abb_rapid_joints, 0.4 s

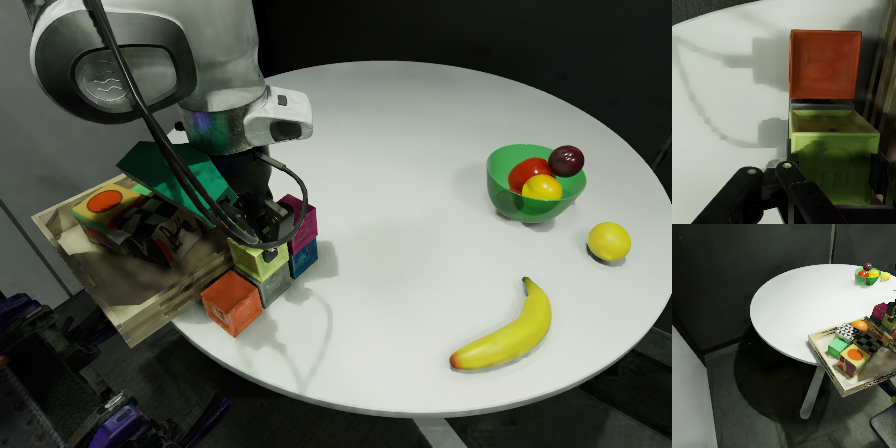R joints 17 17 -24 -146 20 161 -23, 439 -82 92, 0 -1 -100, 2 100 -1, 49. Camera 202 -407 492, 57 45 -69, 60 -80 -3
MoveAbsJ [17.1,17.3,-23.8,-146.4,20.1,161.2,-23.0], vmax, fine, tool0;
g_MoveTo 48.8;

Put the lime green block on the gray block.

MoveAbsJ [16.4,16.6,-23.3,-146.7,21.0,160.8,-24.4], vmax, fine, tool0;
g_MoveTo 79.8;
